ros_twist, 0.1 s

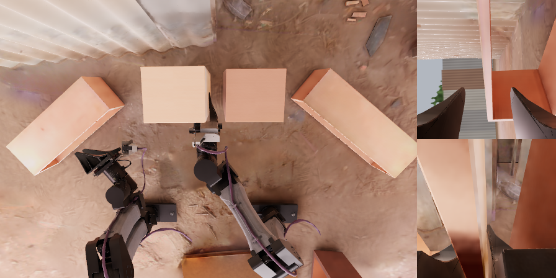R 450 -5 225, 100 0 -1, 0 -100 0, 11. L 271 401 141, 78 62 -4, -4 -1 -100, 46. Camera 490 -37 999, -20 4 -98, -1 -100 -3

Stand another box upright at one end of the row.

right_twist: {linear: {x: 0.000, y: 0.001, z: -0.043}, angular: {x: -0.03, y: -0.01, z: 0.02}}
right_gripper: {position: 0.000}
left_twist: {linear: {x: 0.070, y: 0.049, z: -0.001}, angular: {x: -0.01, y: -0.06, z: 0.02}}
left_gripper: {position: 0.046}
